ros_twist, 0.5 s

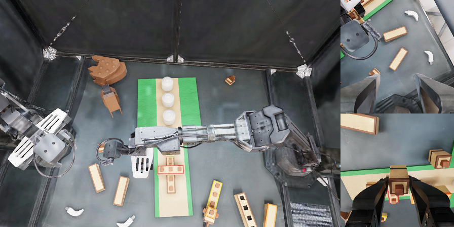R -70 67 97, -1 3 -100, 100 5 -1, 31. L -116 262 275, -16 -31 -94, -87 49 -1, 48. Camera -260 -17 867, 44 2 -90, 8 -100 1

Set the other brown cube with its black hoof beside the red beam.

right_twist: {linear: {x: -0.010, y: 0.008, z: -0.063}, angular: {x: -0.09, y: -0.02, z: 0.10}}
right_gripper: {position: 0.000}
left_twist: {linear: {x: 0.000, y: 0.000, z: 0.000}, angular: {x: 0.00, y: 0.00, z: 0.00}}
left_gripper: {position: 0.048}
